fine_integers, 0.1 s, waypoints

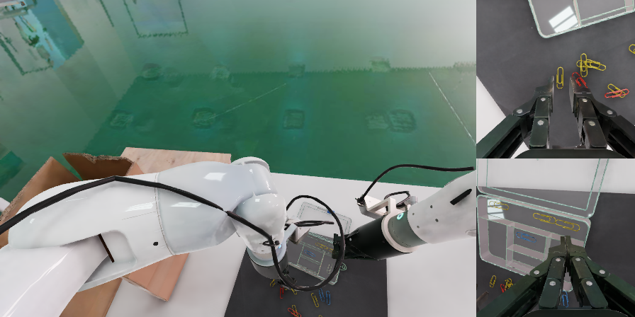R 485 -94 36, 10 30 -95, -4 -95 -31, 0. L 393 51 45, 5 -6 -100, -48 -88 3, 18. Camera 225 20 713, 60 25 -76, 26 -96 -12
48485,-9403,3641,-28293,838,-1250,0,39262,5063,4529,30018,-7683,939,1796

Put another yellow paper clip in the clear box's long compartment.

48243,-9608,3421,-28360,726,-1160,0,39043,5421,4423,30110,-7565,895,1794
